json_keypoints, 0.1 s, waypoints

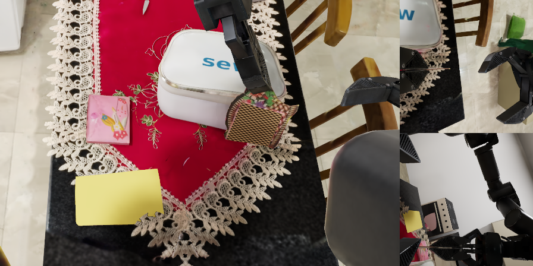R 326 -139 170, -14 99 1, 95 14 -29, 103. L 413 -39 140, -36 -49 -80, -93 27 25, 1. Camera 1 196 697, 50 -22 -84, -12 -98 18
{"right": {"points": [342.8, -257.5, 168.5, 267.8, -147.1, 187.7, 384.4, -130.2, 152.4]}, "left": {"points": [456.2, 19.0, 235.8, 403.3, -36.5, 142.8, 423.1, -42.4, 137.5]}}

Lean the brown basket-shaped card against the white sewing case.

{"right": {"points": [343.1, -257.1, 167.6, 267.5, -147.1, 187.4, 384.3, -129.5, 152.9]}, "left": {"points": [463.7, 9.7, 229.7, 410.1, -42.9, 135.6, 428.7, -47.6, 129.8]}}
